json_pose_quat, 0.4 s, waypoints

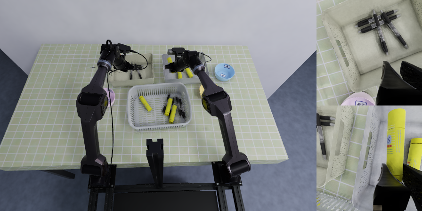R 554 -57 69, 35 30 -89, 25 -94 -23, 24. L 516 213 128, 34 -5 -94, -33 -94 -6, 23. Camera -138 14 894, 48 2 -87, 0 -100 -2
{"right": {"position": [0.554, -0.057, 0.069], "rotation": [0.137, -0.966, -0.102, -0.196], "gripper": 0.024}, "left": {"position": [0.516, 0.213, 0.128], "rotation": [0.002, -0.970, 0.169, -0.175], "gripper": 0.023}}

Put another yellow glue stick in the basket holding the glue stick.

{"right": {"position": [0.566, -0.055, 0.029], "rotation": [0.142, -0.964, -0.099, -0.203], "gripper": 0.014}, "left": {"position": [0.516, 0.213, 0.129], "rotation": [0.003, -0.970, 0.167, -0.174]}}
